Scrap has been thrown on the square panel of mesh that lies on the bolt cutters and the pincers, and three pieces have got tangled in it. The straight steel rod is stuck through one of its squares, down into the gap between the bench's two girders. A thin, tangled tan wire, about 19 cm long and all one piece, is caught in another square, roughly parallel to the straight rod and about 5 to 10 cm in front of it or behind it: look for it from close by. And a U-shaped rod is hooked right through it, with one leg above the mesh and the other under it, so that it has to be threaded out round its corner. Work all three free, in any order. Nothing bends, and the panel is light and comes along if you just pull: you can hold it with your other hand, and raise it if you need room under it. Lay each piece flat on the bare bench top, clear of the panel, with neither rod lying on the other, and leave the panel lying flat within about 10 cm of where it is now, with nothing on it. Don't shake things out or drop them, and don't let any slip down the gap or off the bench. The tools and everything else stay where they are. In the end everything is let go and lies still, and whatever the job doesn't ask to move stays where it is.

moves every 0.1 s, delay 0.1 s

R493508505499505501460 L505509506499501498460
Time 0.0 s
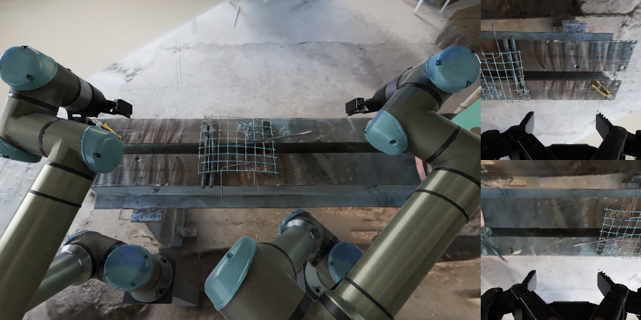C558 R592643379501586550400502499087 L410645379499588548400499499088

R487516511498511502460 L509518511498501496460
R475530520497520504460 L517534520495502493460
R470537524496525505465 L521541525494502491460
R463545528495529506480 L526551531493503489468
R462546530495531506490 L527553533493503488477
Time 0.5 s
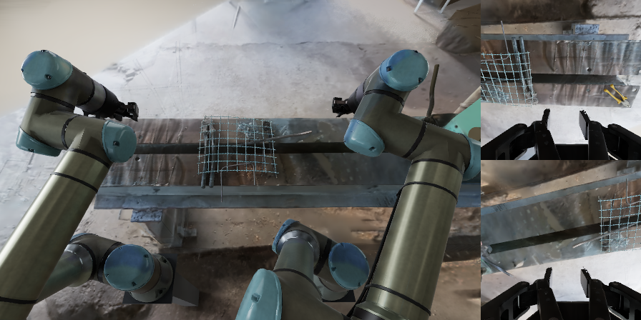C558 R583653385509589545403497525039 L416657386508590543400509502037

R460548531495532506500 L528557534492503487492
R460548531495532506500 L527556534492503487500
R461548531494531506500 L528556534492503487500
R460547532494532506500 L528556534492503488500
R460547531495532506500 L528556533492503488500
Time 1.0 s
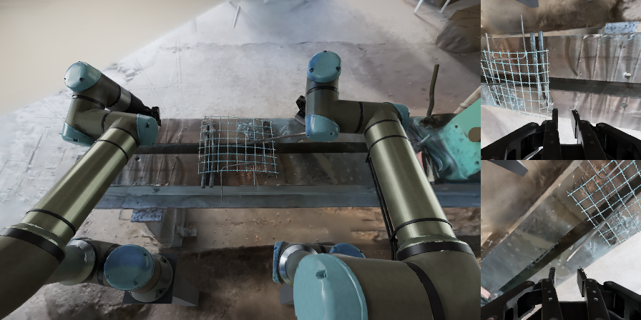C558 R565675399520594529428494569034 L429682402529591531404529504022

R459547531495532506500 L528556533492503488500
R460548530495532506500 L528554534493503487500
R460548531494532506500 L528555535493503487500
R462546529495531506500 L526552533493503488500
R463543528495529506500 L525548531493503489500
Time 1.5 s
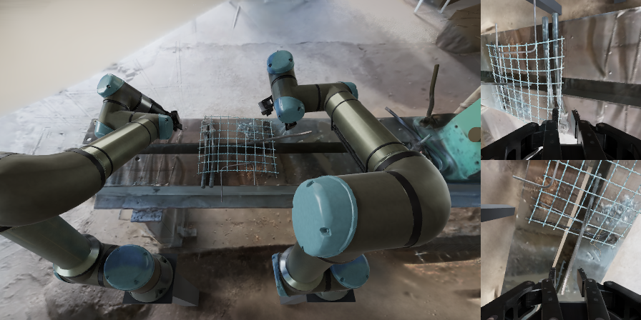C558 R546697412521597510471496596034 L441708418548586519412548504022

R470535522496523505500 L519538525494503491500
R476528518497518504500 L515530519496502493500
R488514509498509502500 L507515510498501496500
R494506504499504500500 L503506504
hold
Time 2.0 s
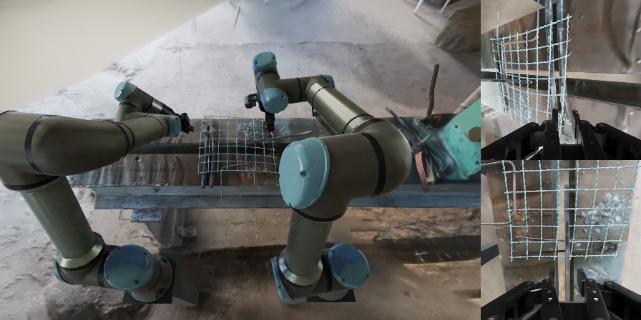C558 R535709420516599500501500600034 L448722427558581512419558503022

hold
hold
hold
R502511502 L508511502
R504522502 L515521503
R507536503 L522530504
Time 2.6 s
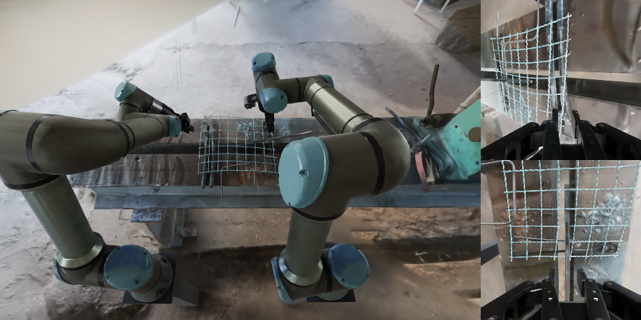C558 R535711421517599500501500600034 L449724428558580512419558504022

R508541503 L522532503
R508542502 L519527503
R507538501 L515522501
R505529500 L508511501
R504522500 L504505500
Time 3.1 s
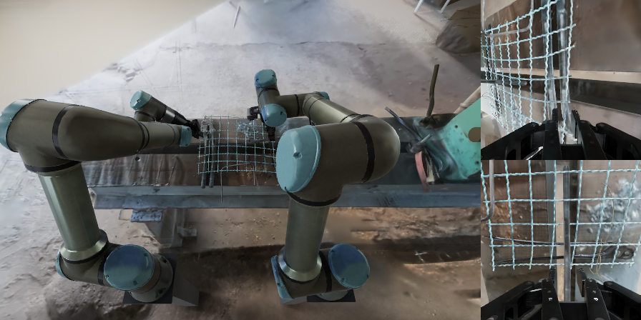C558 R538728422517599500501500600034 L458735429558580512419558504022

R502512499
R502506499
R501501500
hold
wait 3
R500500500500500500466 L500500500500500500478
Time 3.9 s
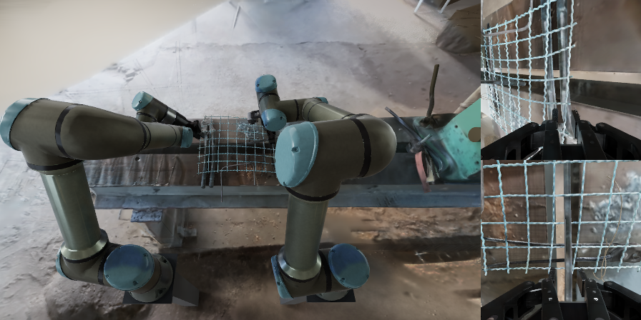C558 R539733422517599499501500600034 L458736429558580512419558503022

R500501500500500500466 L500501500500500500478
R500501500500500500468 L500501500500500500480
R500501500500500500483 L500501500500500500495
R500500499500500500488 L500501500500500500495
R500500499500500500488 L500501500500500500495
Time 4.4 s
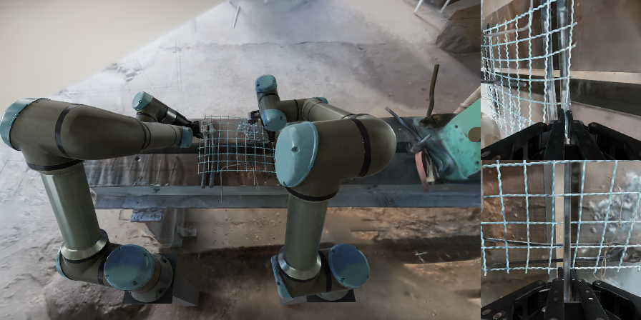C558 R539733422517599500501500600012 L458736429558580512419558503005

R501497500500500498488
R502495500500500495490
R505488500500500490490
R506485501500500488490
R511476501499500485490
R514470501499500483490
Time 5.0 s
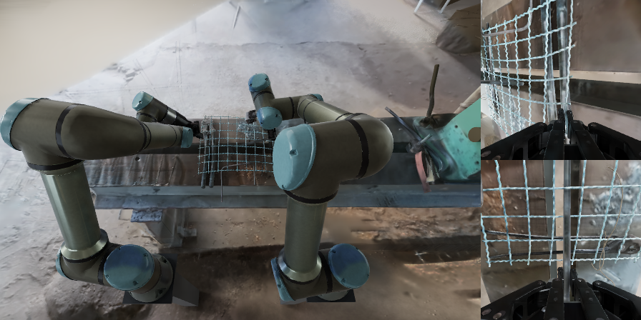C558 R541728422529596500501500600012 L458736429558580512419558503005

R524468501500500487490
R531470500501500494490
R538472500
R538473499
R534476499
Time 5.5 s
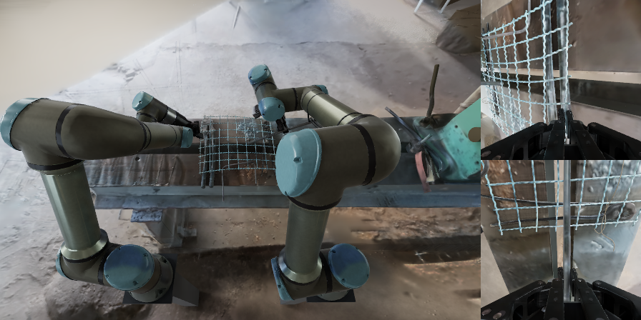C558 R554716422541591500501500600012 L458736429558580512419558503004

R530478498
R517487499
R508494500
hold
hold
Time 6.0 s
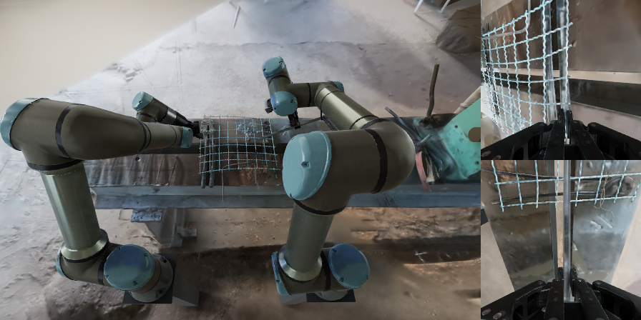C558 R563709422541591500501500600012 L458736429558580512419558503004

R509501495500500503490
R518502490500499507490
R533505482500499513490
R540506478501499517490
R548511474501500519490
R548515474501500520490
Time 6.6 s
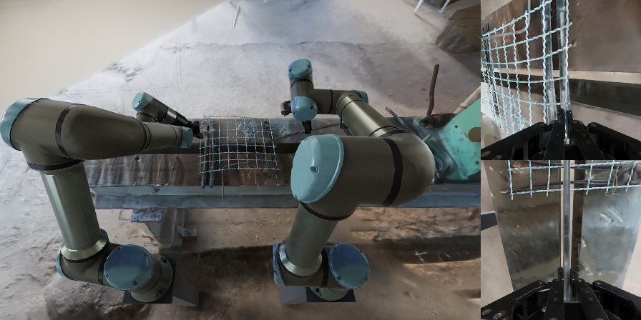C558 R575712416526597500500501600012 L458736429558580512419558503004

R546524475500499518490
R543530477500499517490
R538537480501499515490
R535541482501500514490
R529543484500500512490
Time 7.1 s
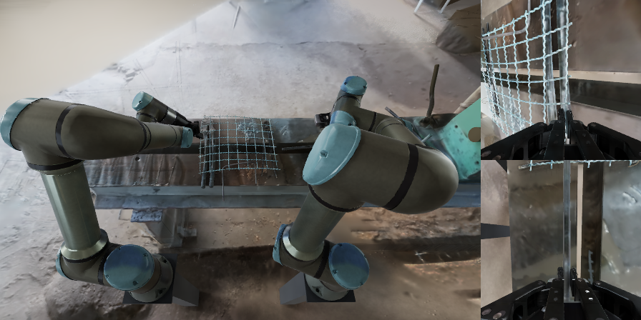C558 R595725406498600500499500600012 L458736429558580512419558503004

R526543485500500511490
R517536491500500507490
R510531494501500504490
R503523499
R501521499
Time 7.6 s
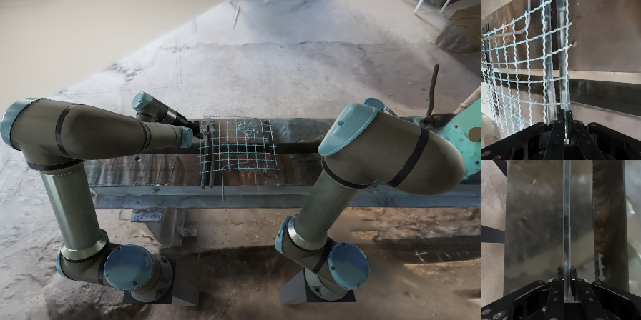C558 R604741401486599500499500600012 L458736429558580512419558503004

R500511501
R499505500
hold
hold
R500500500500500500514
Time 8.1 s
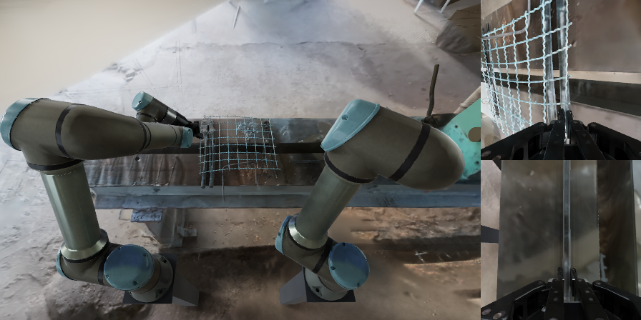C558 R604745401486599500499500600012 L458736429558580512419558503004

R500500500500500500507
R500500500500500500507
hold
hold
hold
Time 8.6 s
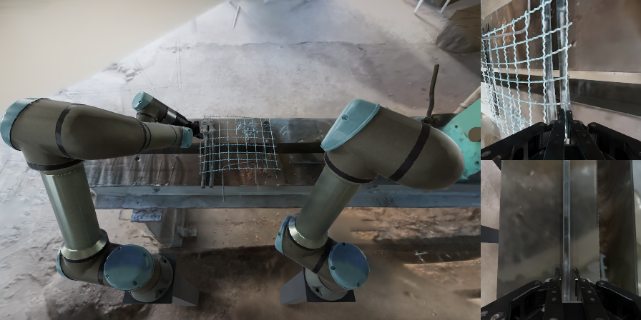C558 R604745401486599500499500600019 L458736429558580512419558503004

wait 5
R500491500
R500482500
R496466504501497499500
R492458507503494497500
R478461514507485493500
R467472519510480490500
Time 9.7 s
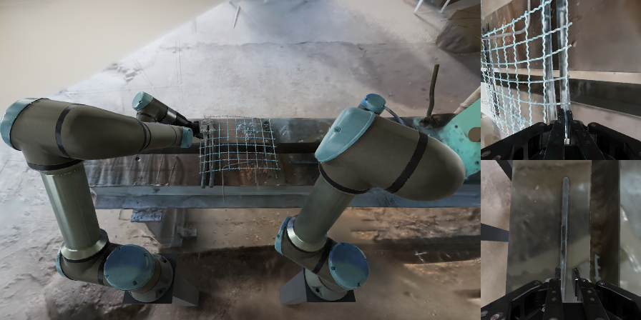C558 R602734402488599502493498600019 L458736429558580512419558503004

R458484523512475488500
R457489524512475488500
R456492524513474488500
R456492524513475488500
R456492523513475488500
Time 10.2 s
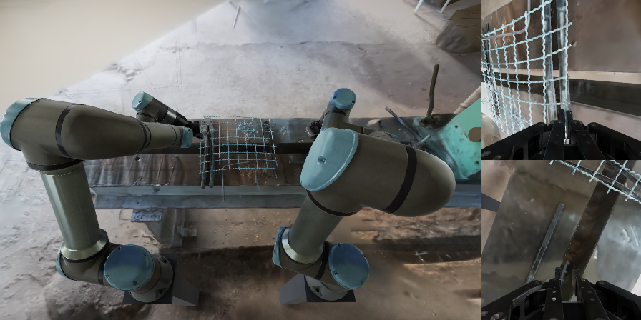C558 R583726412502598519455484588019 L458736429558580512419558503004

R456492524512475487500
R456493524512475487500
R456492524512475488500
R456493523512475488500
R456493523512475488500
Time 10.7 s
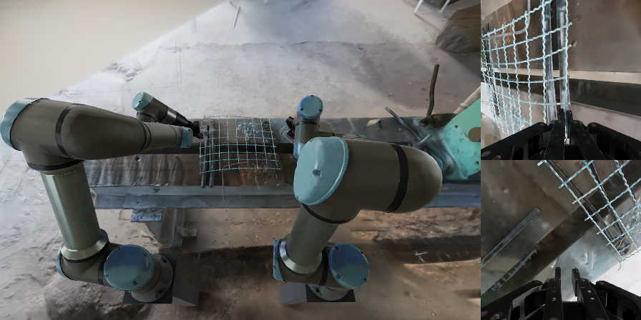C558 R563722423508591541422480559019 L458736429558580512419558503004

R458494522512477488500
R461493521511478489500
R469495516508483491500
R476495513506486493500
R488498507503493497500
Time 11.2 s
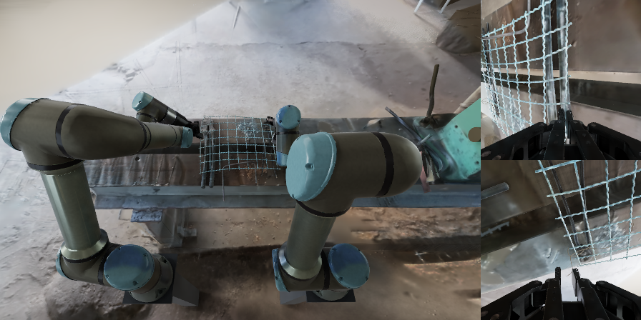C558 R545719432505581558404487527019 L458736429558580512419558503004

R495499504502497499500
hold
hold
hold
hold
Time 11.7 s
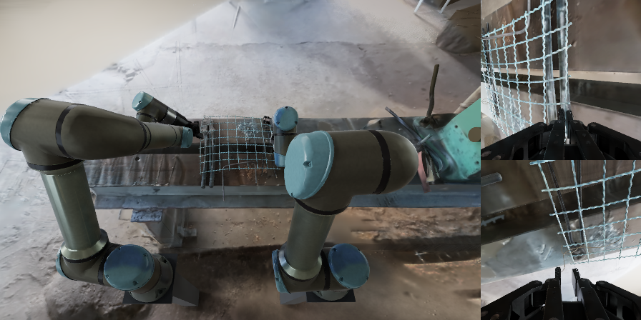C558 R543719433504580560403488522019 L458736429558580512419558503004

R501508505500499499500
R501515511500499498500
R502522518500498497500
R502525521500499497500
R502525520
R502523518
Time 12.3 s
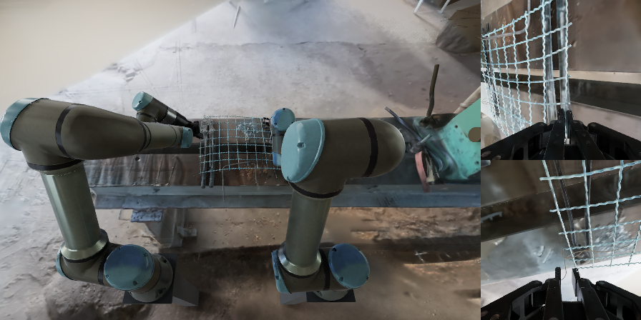C558 R544727439506580560402491520019 L458736429558580512419558503004

R501517514
R501513512
R501506506
R501502503
hold
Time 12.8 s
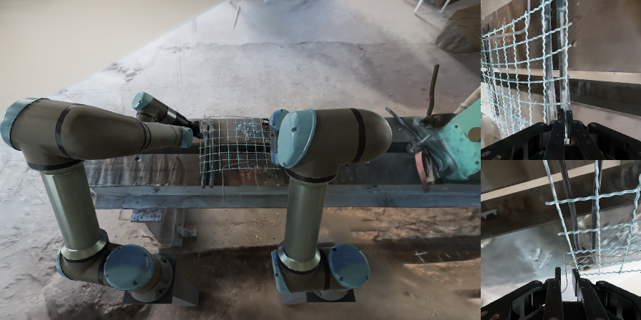C558 R544734444506580560402492520019 L458736429558580512419558503004

hold
R500500501500499500481
R500500501500499500481
R500500501500500500483
hold
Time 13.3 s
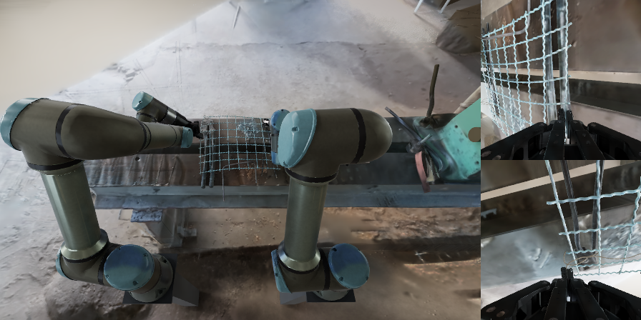C558 R544734444506580560402492520002 L458736429558580512419558503004

hold
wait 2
R504500500
R509500500
R514498500
R515496500
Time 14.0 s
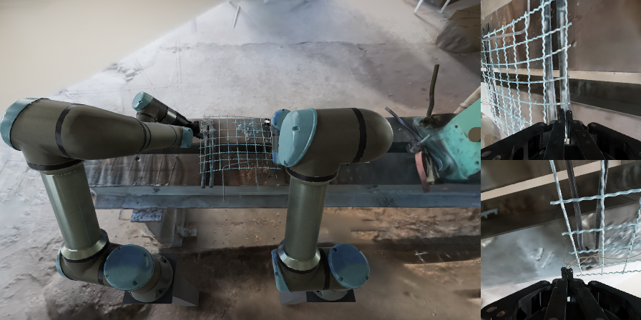C558 R546734444506580560402492520002 L458736429558580512419558503004

R519492501501501500498
R522490501501502501498
R523485502502502504498
R522482501502502507498
R514487501501501506498
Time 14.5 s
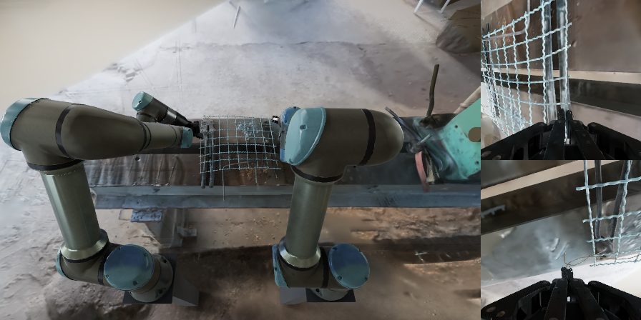C558 R554730445504579561403489522002 L458736429558580512419558503004

R506494500
hold
hold
hold
R508500491496500501498
R514502482491501501498
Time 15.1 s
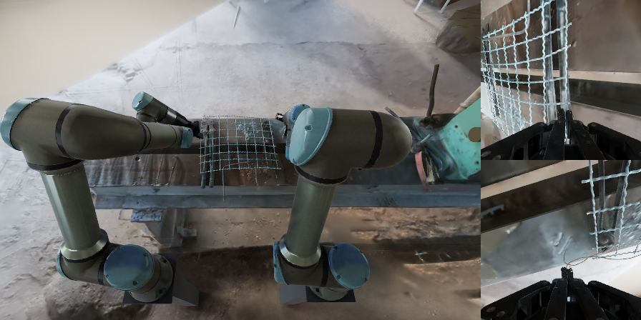C558 R557728445502579561404485522002 L458736429558580512419558503004

R525504467484501502498
R530505460480501503498
R537505452476501504498
R538505450475502504498
R539505450474502504498
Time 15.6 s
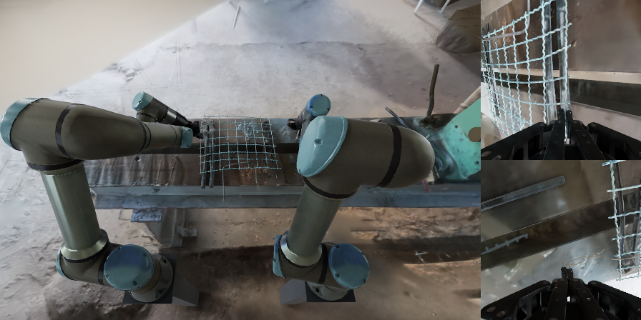C558 R570730429499593536405489528002 L458736429558580512419558503004

R539506450474502504498
R539507451475501504498
R538508450475502504498
R537508452476502504498
R537509452476502504498
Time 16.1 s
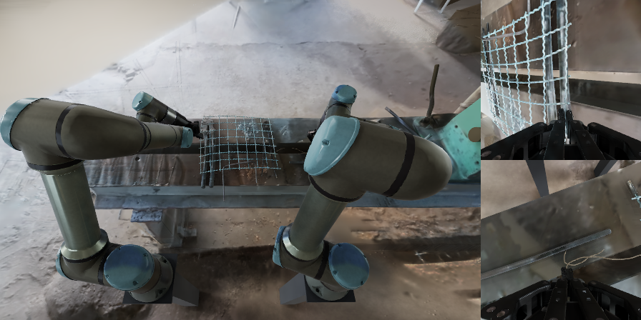C558 R588733407495600496406496534002 L458736429558580512419558503004

R535511455477501504498
R533512457478501503498
R523517470484501502498
R515521480490501501498
R505522493496500501498
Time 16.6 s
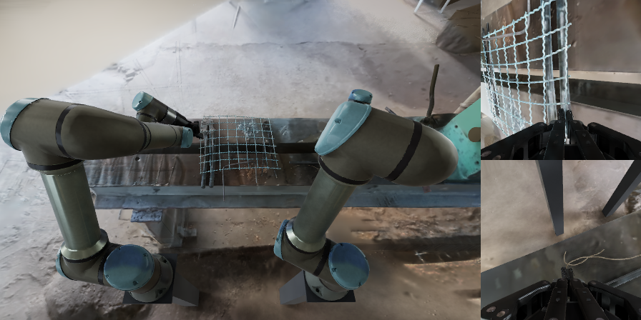C558 R602738389490593465407504536002 L458736429558580512419558503004

R502520497
R500512500
R500506499
hold
hold
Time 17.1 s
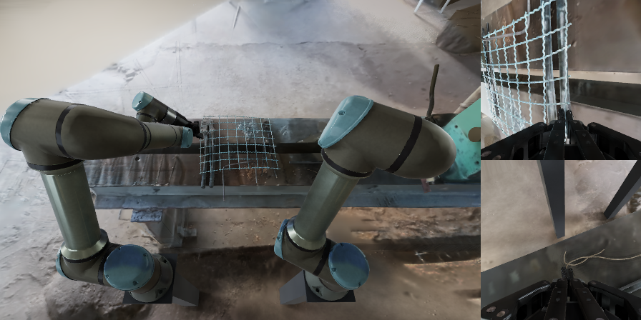C558 R603744388490592463407504536002 L458736429558580512419558503004

R500501499500500500521
R500501499500500500521
R500501500500500500520
R500500500500500500508
hold
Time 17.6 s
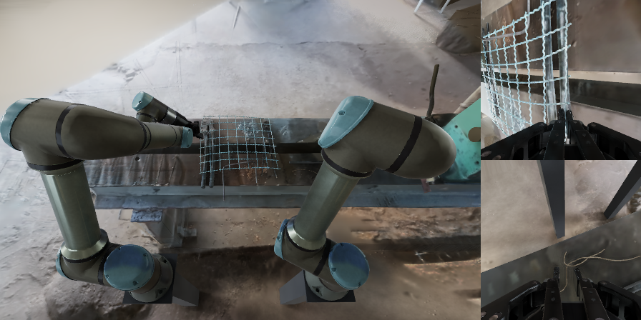C558 R603745388490592463407504536023 L458736429558580512419558503004

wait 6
R500491502
R500483503
R493468506502503499500
R485460507503506498500
R464463508506513495500
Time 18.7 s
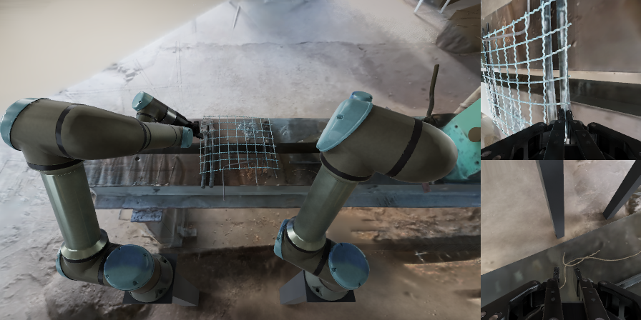C558 R602737389490593464407504538023 L458736429558580512419558503004

R448473506508518493500
R433485504511522492500
R431489504512523492500
R430492504512523491500
R430492503511523491500
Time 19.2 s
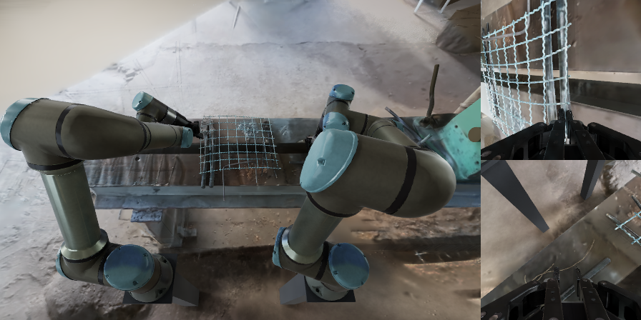C558 R576727390492598481424506564023 L458736429558580512419558503004

R429492503511523491500
R430493503511523492500
R430492503512523491500
R430492502512524491500
R430492502512524491500
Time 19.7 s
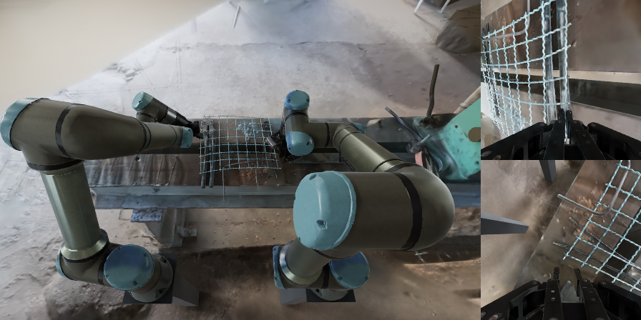C558 R545724391503600501453501588023 L458736429558580512419558503004

R430493503511524491500
R435493503510521492500
R438493503510520492500
R452495501508516494500
R461496501506513495500
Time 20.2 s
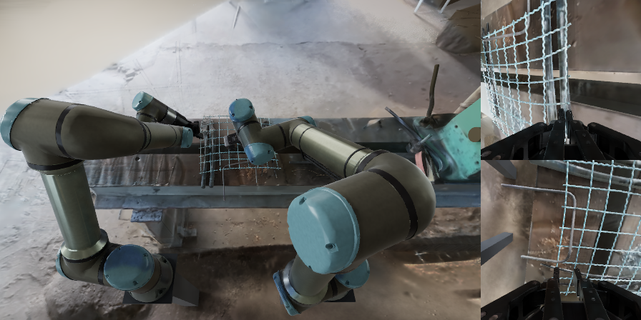C558 R515720391518597515485488598023 L458736429558580512419558503004

R480498501503507498500
R490499501501503499500
R500501500
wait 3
R502509502
R504518504
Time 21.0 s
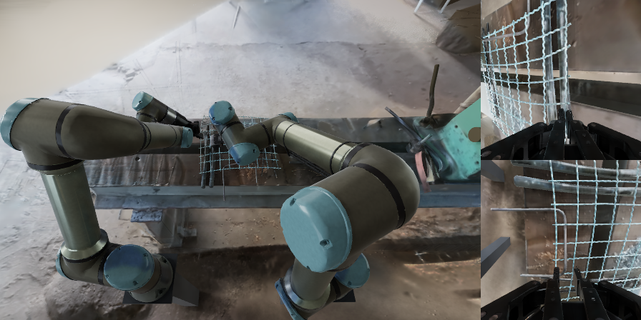C558 R508719392522596517493485599023 L458736429558580512419558503004

R506528506
R507532506
R507532505
R507529504
R505522504
